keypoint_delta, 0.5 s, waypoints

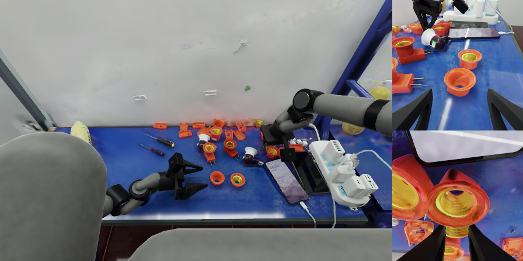R 274 564 477, -5 97 23, -98 0 -17, 24. L 18 541 318, 96 17 21, 22 0 -98, 59. Base. Camera 586, 0 72 69, 100 0 0

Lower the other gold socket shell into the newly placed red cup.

R500500500493500499507500501 L500500500500502496498502505 B500500500
